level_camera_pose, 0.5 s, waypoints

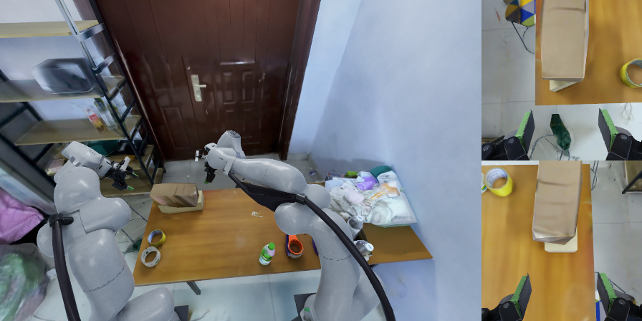R -214 852 715, -51 86 -4, -11 -2 99, 82. L -608 852 675, 51 86 8, 8 4 -100, 80. Camera 1118, -1 71 70, 100 1 0
R447713429449586496489498599082 L348713419551586508508504400080

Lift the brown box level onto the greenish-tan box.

R449713426450586494489500599088 L346713418550587504509500400087
